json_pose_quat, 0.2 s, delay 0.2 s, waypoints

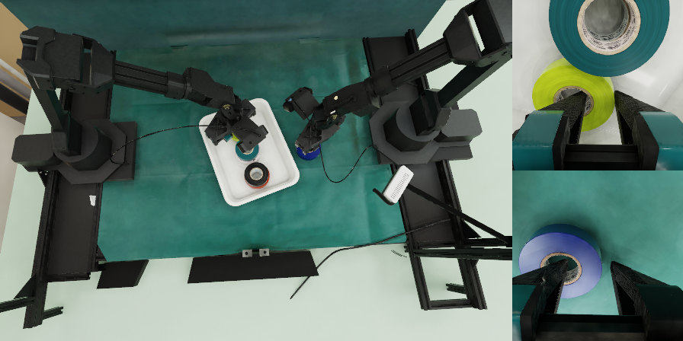R -8 -202 20, 0 1 -100, 61 -79 0, 42. L 34 47 23, 0 1 -100, -61 79 0, 26. Camera -315 -11 807, 28 -1 -96, -6 -100 -1
{"right": {"position": [-0.008, -0.202, 0.020], "rotation": [0.003, -0.946, -0.325, -0.001], "gripper": 0.042}, "left": {"position": [0.034, 0.047, 0.023], "rotation": [0.001, -0.323, 0.946, 0.002], "gripper": 0.026}}

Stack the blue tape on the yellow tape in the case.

{"right": {"position": [-0.008, -0.201, 0.020], "gripper": 0.000}, "left": {"position": [0.035, 0.048, 0.021], "rotation": [0.001, -0.326, 0.945, 0.004], "gripper": 0.042}}
